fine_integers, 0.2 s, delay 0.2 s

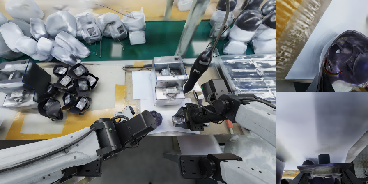R 173 -161 44, 1 53 -85, -100 -4 -4, 39. L 143 -20 44, 27 -42 -87, 57 -66 49, 3. Camera 63 2 543, 44 2 -90, 1 -100 -2
17258,-16101,4401,-19452,18472,5182,3855,14259,-1957,4355,24725,8940,1590,322

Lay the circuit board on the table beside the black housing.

15666,-15785,2266,-19361,19039,6207,2762,14274,-1969,4355,24711,8946,1571,0
